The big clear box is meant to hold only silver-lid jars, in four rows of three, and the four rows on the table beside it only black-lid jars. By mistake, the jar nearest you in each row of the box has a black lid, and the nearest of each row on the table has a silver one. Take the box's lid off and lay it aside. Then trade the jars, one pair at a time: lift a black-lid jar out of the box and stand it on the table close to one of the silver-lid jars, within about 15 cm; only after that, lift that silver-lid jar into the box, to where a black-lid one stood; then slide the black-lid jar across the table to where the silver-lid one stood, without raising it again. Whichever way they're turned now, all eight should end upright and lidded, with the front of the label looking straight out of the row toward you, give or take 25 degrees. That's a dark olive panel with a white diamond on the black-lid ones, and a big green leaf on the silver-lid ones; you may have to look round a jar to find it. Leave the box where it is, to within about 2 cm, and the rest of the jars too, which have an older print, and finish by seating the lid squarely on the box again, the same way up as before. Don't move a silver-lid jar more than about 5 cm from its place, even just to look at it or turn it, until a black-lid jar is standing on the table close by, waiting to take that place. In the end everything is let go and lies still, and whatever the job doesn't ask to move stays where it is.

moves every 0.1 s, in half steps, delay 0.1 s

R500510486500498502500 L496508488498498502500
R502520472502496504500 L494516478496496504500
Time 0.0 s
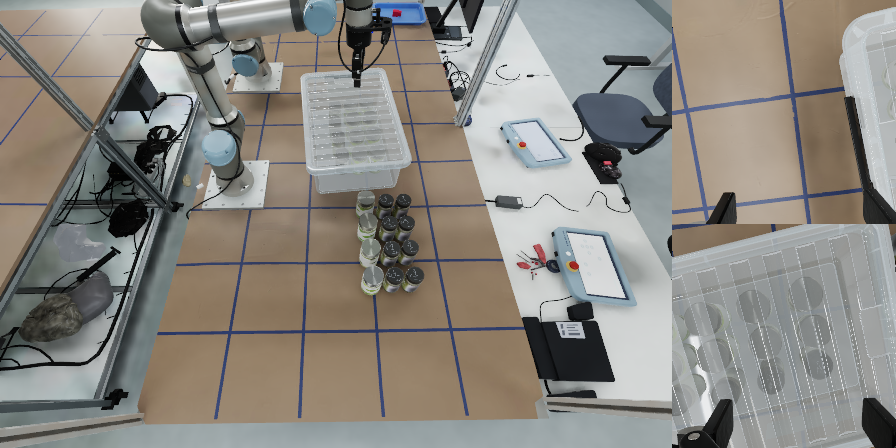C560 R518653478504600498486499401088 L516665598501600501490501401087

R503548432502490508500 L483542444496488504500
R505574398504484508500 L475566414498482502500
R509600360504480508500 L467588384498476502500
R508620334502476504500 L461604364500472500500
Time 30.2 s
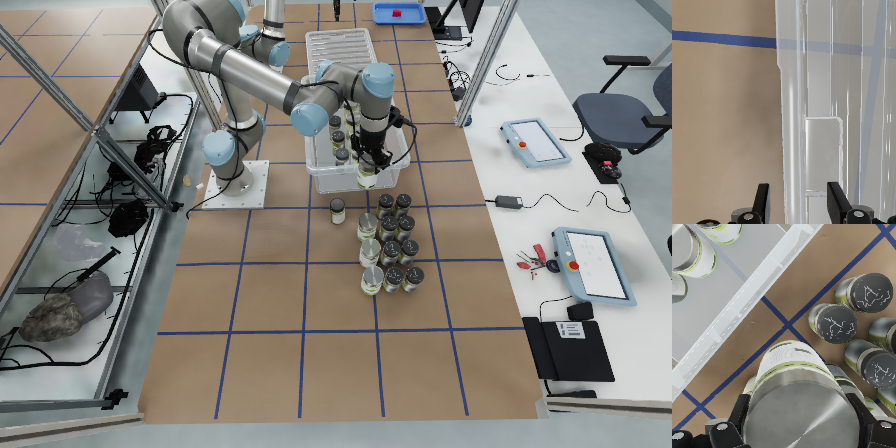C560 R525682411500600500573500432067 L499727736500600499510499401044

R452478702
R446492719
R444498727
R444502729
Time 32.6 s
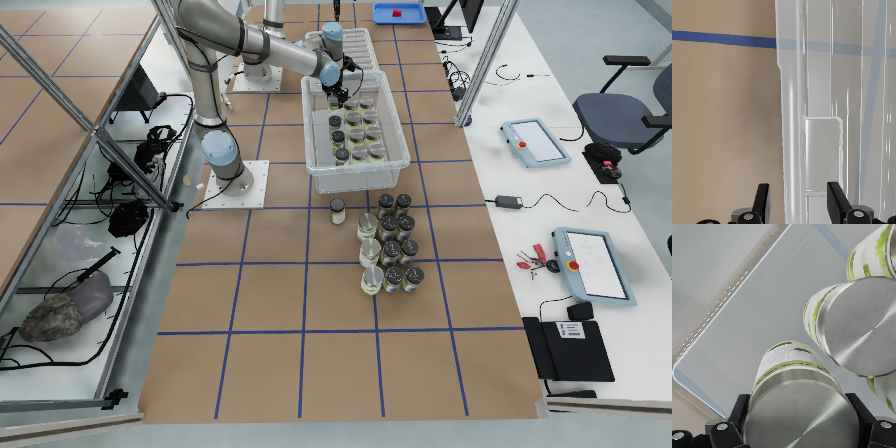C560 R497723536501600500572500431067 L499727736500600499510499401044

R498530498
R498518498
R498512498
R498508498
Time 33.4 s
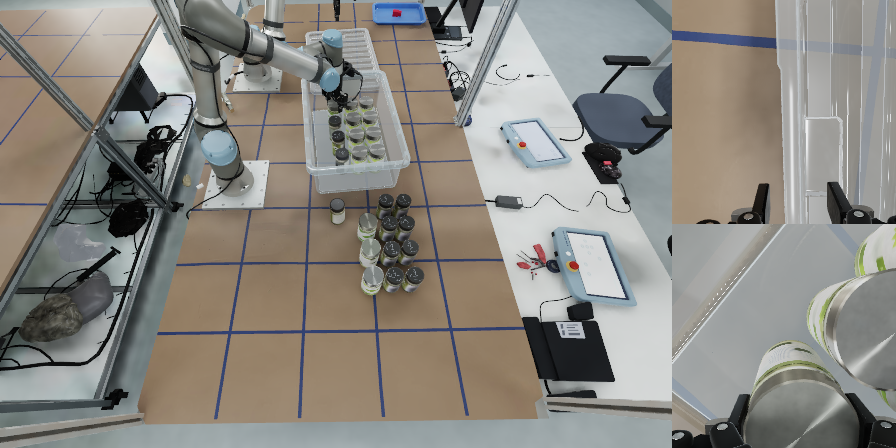C560 R497727536500600500572500431067 L499727736500600499510499401044

hold
R500500500500502502514
R500500500500502502514
R498498500500502502514
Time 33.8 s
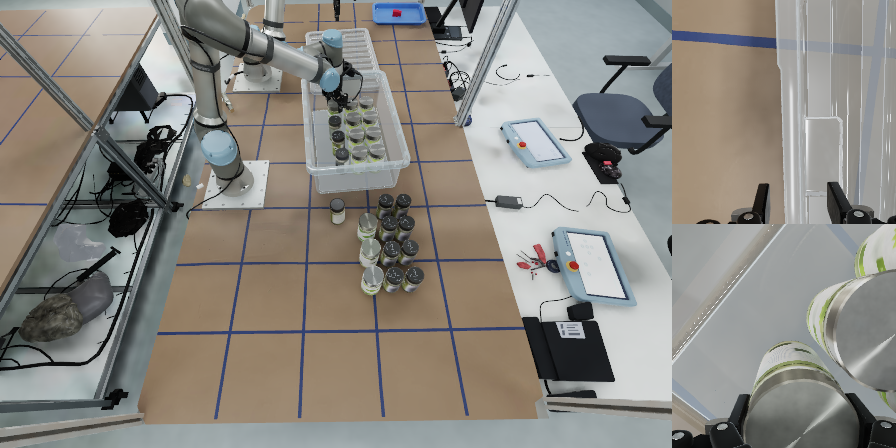C560 R497727536500600500572500431067 L499727736500600499510499401044

R498498498500500502514
R500482500500500500509
R500466500
R502420492500496500500
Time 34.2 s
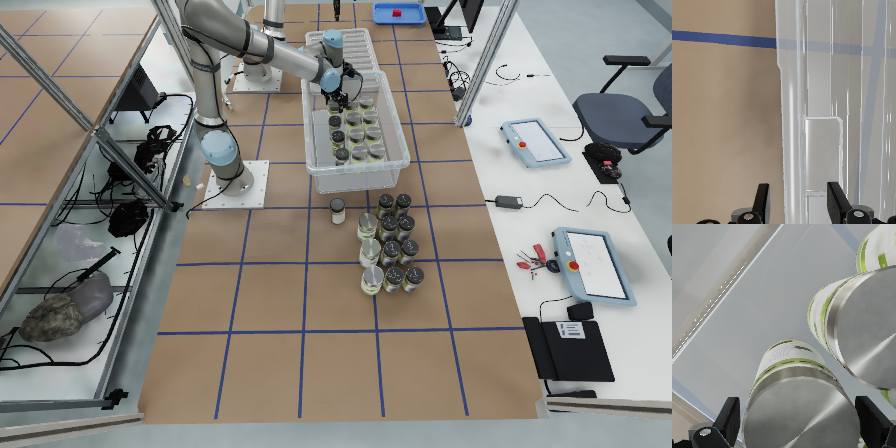C560 R496728536499600500572500431080 L499727736500600499510499401044

R504378486500494498500
R503352446500480498494
R505340408500466498494
R505360360500450500494
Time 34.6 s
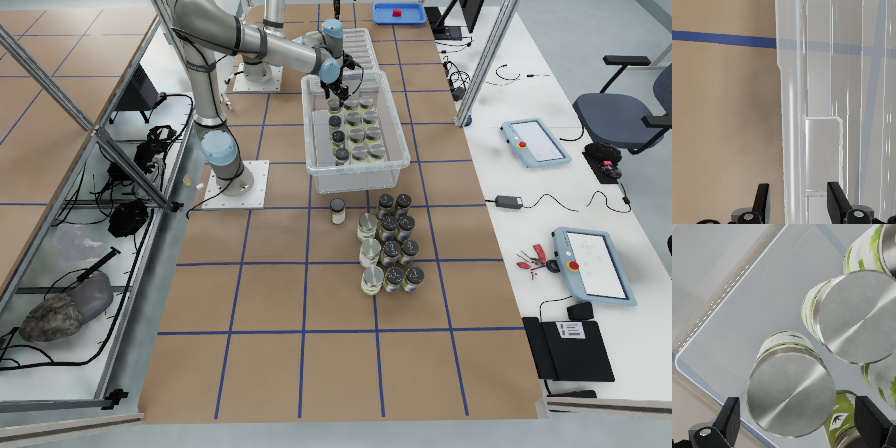C560 R497716533500600500574500433080 L499727736500600499510499401044

R504384322500436500490
R504418296500426500500
R500448280500420500500
R500470272502418500500
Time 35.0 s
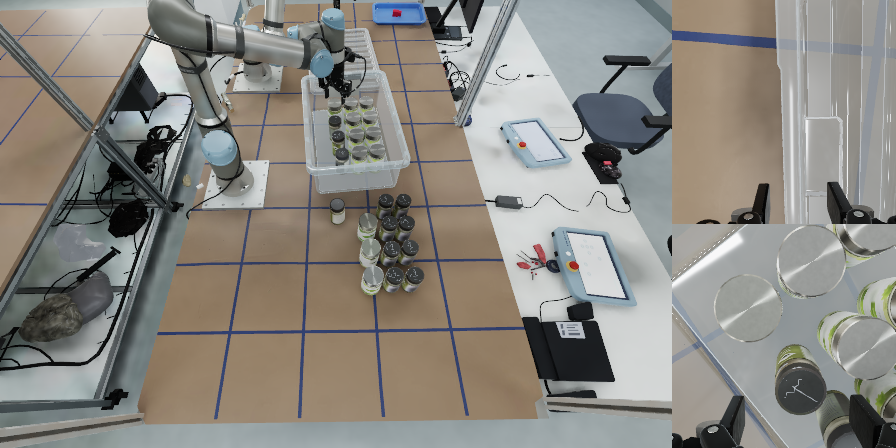C560 R498702514500600499588500453072 L499727736500600499510499401044

R500482268502416500500
R500490266502414500500
R500494266500414500500
R500496266500414500500
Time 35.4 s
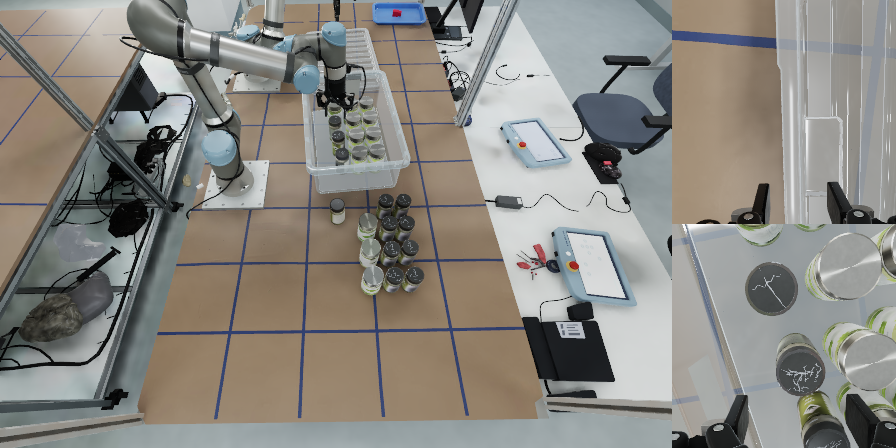C560 R498699485500600500599500487070 L499727736500600499510499401044

R500496266500414500500
R502496264500414500500
R502496264500414500500
R500496264500414500500
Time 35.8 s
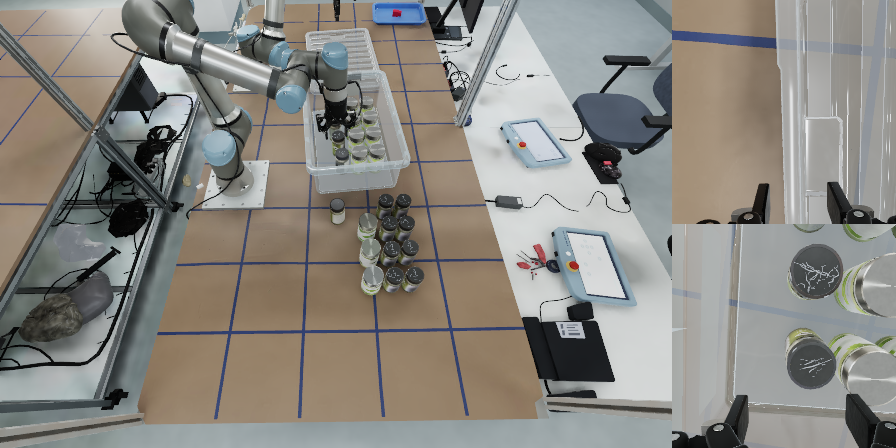C560 R499699457500600500597501523070 L499727736500600499510499401044

R500496264500414500500
R500498264500414500500
R502500264500414500500
R502522286500424498500
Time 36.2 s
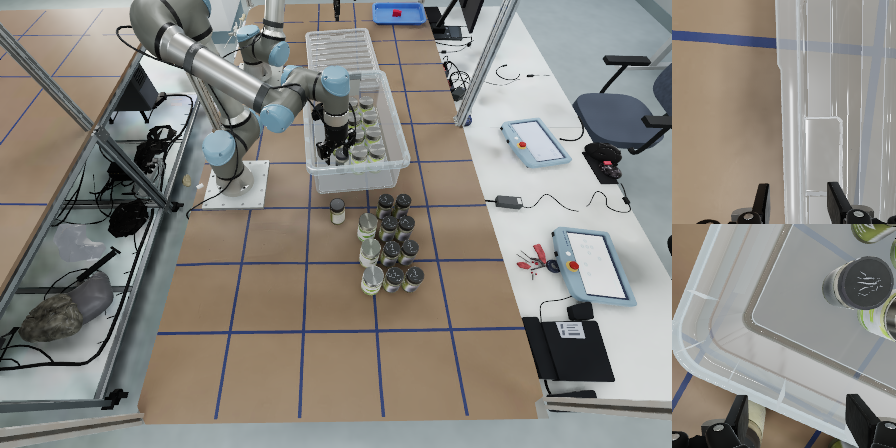C560 R499699429499600500583501556070 L499727736500600499510499401044

R502544308500432498500
R501574360500450498500
R501596406500466500500
R499594446500480500500
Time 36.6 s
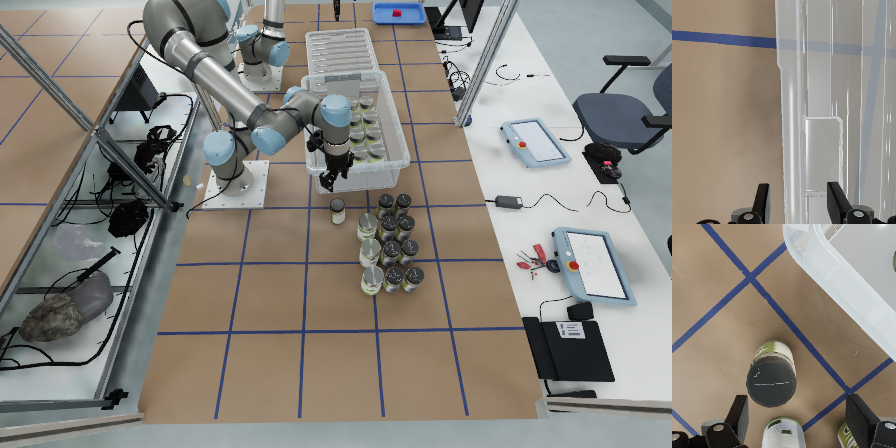C560 R500704405500600500564500577070 L499727736500600499510499401044

R500582474500490500500
R498554488
R498532494
R500516498
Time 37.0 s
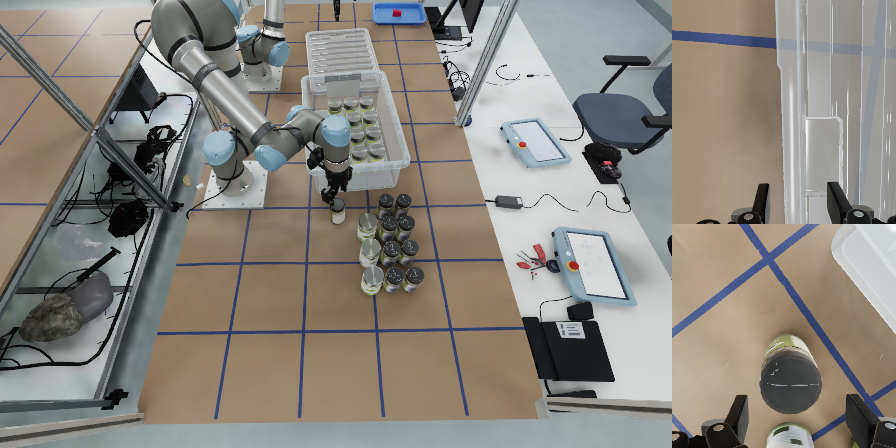C560 R500714401500600500559500581070 L499727736500600499510499401044

R500508498
hold
hold
hold
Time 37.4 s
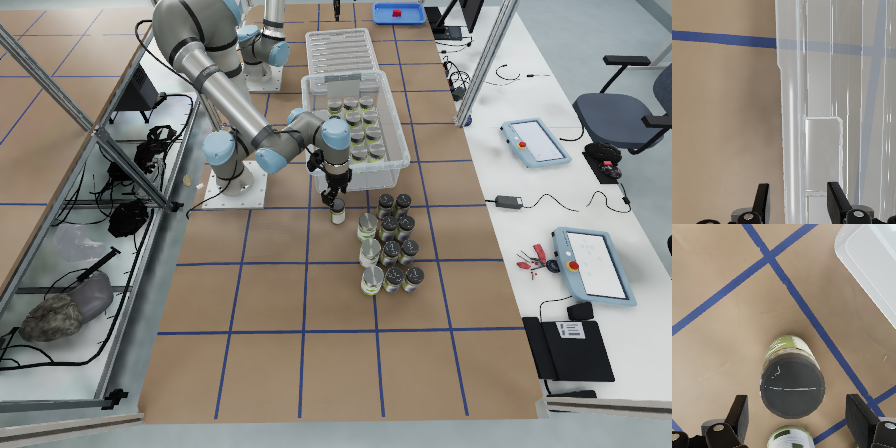C560 R500716400500600500559500581070 L499727736500600499510499401044

hold
hold
R498498500500510500477
R496498500500520500477
R490498498500552500477
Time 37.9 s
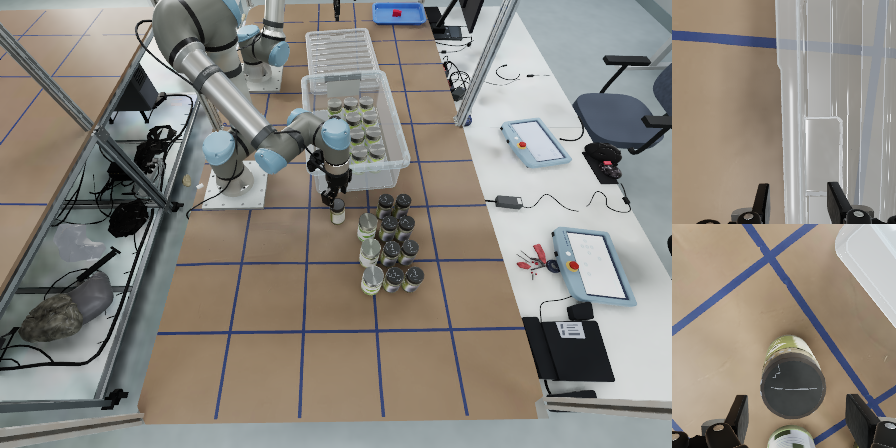C560 R500716400500600500559500580070 L499727736500600499510499401044

R484498498500580500490
R478498498500612500491
R472498496500636500500
R470498496500652500500
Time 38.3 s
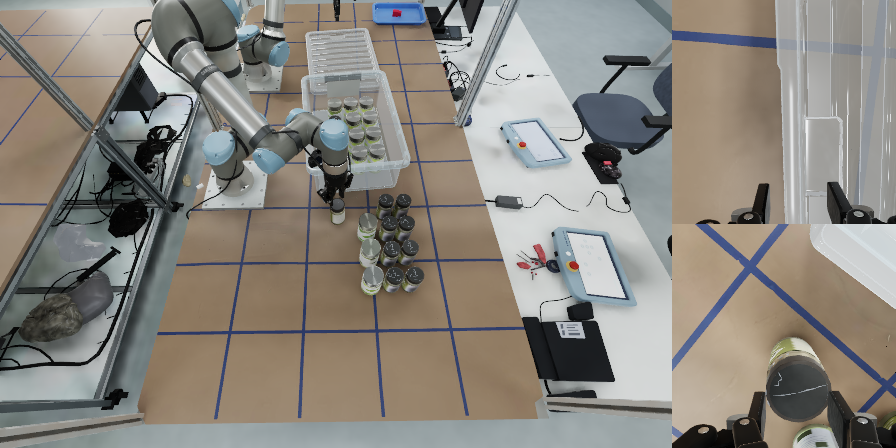C560 R498716400500600500580500560047 L499727736500600499510499401044

R468498496500660500500
R466498496510664500500
R466498496520666498500
R468498496528668490500
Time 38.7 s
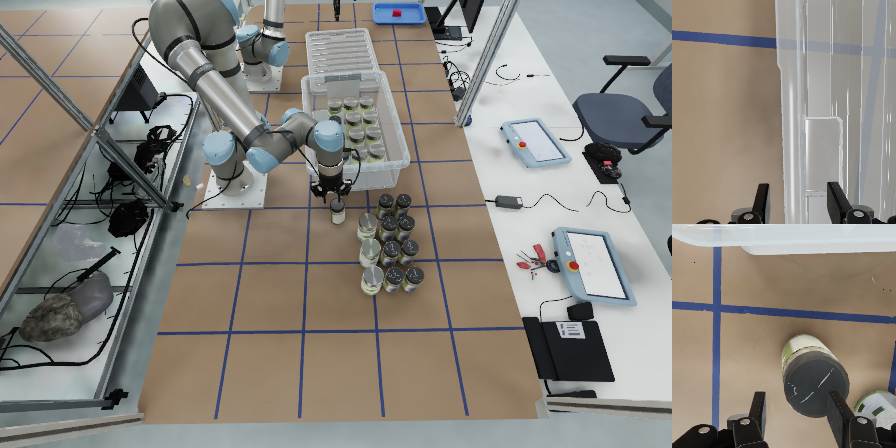C560 R494715399500600501600500498046 L499727736500600499510499401044

R468498496532668484500
R470498496530664478500
R472496496528660474500
R476496496524640470500
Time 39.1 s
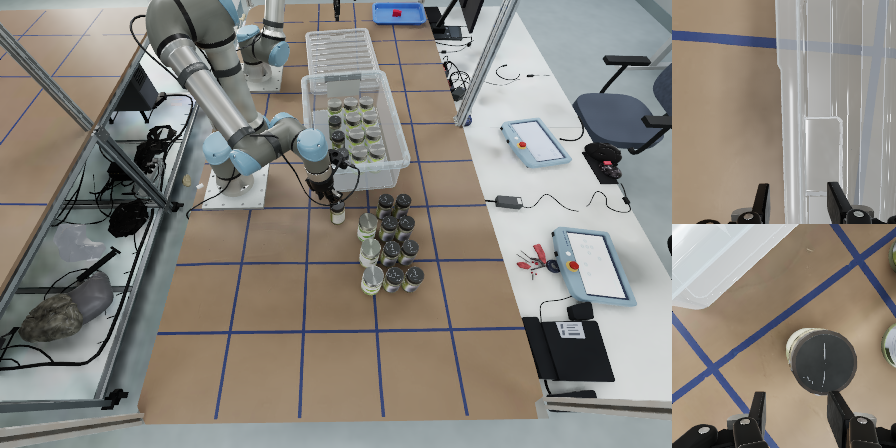C560 R490715399510599510575499434046 L499727736500600499510499401044

R480496496522622466500
R486496496518594464500
R492498498514570462500
R496498498510544470500
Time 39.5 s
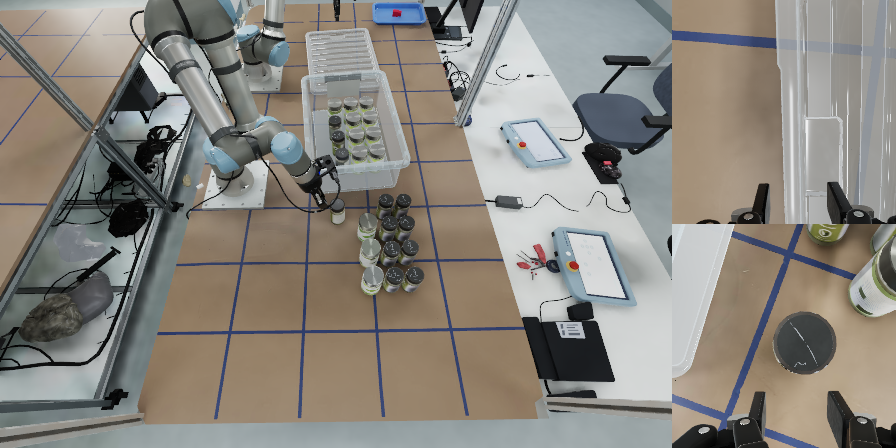C560 R488715399529595509531499405046 L499727736500600499510499401044

R498498500506526480500
R498498500504514488500
R500498500502506494500
hold
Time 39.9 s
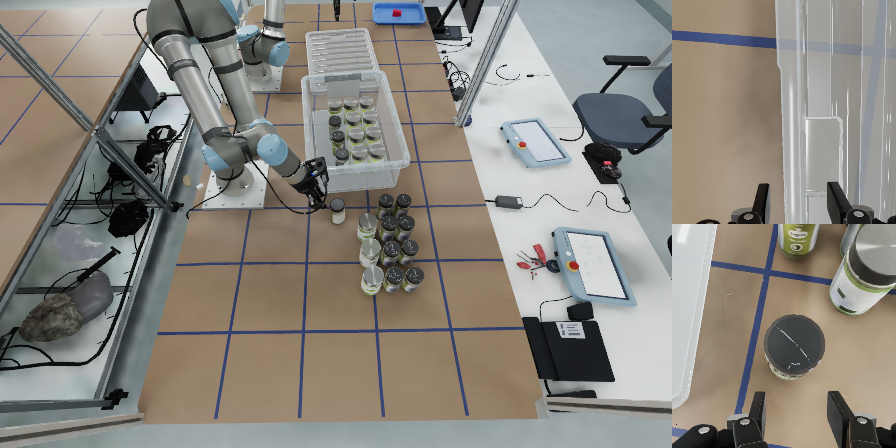C560 R487715398539592507517500401046 L499727736500600499510499401044

hold
hold
hold
hold
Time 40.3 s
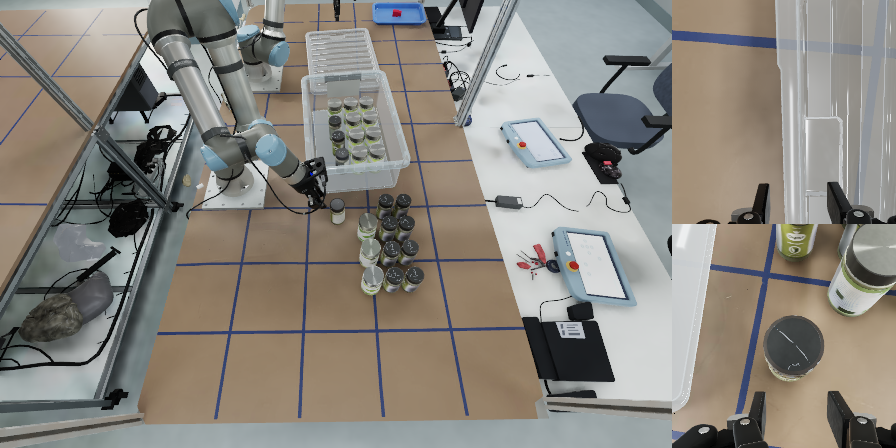C560 R487715398540591507516500401046 L499727736500600499510499401044

R500516500
R500532500
R500576500
R502616502
R512632504
R520638506
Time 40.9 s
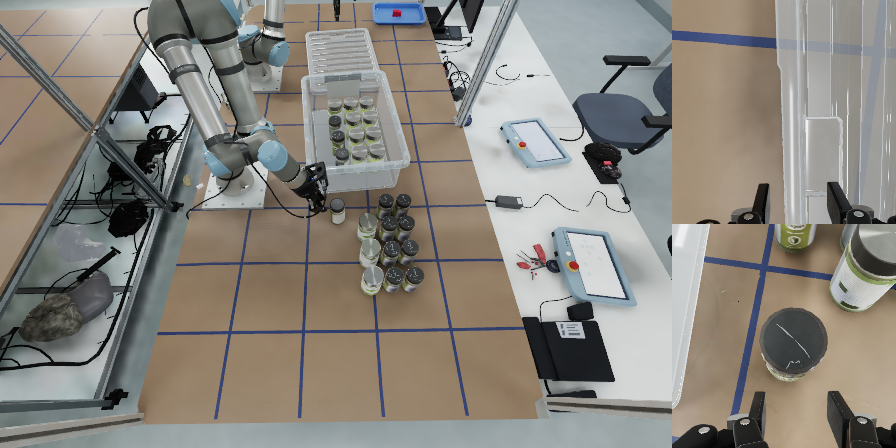C560 R488722398540591507516500401046 L499727736500600499510499401044

R536604510
R550572512
R570542517
R590522521
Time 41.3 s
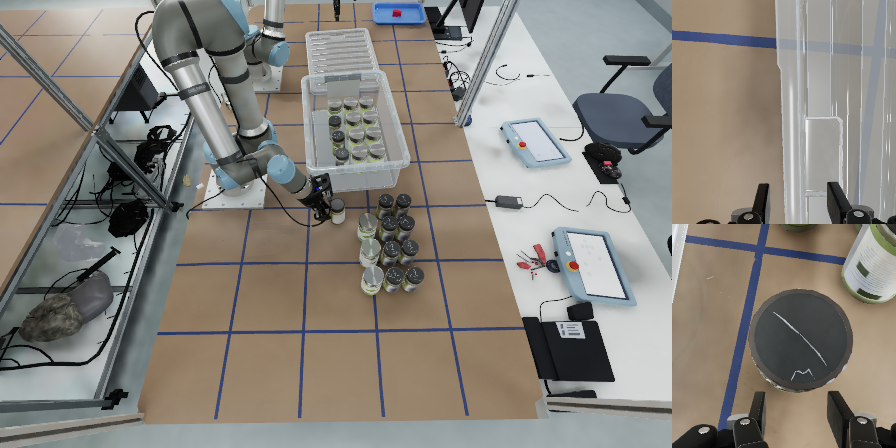C560 R491736399540591507516500401046 L499727736500600499510499401044

R606510523
R618506527
R622504529
R624502529
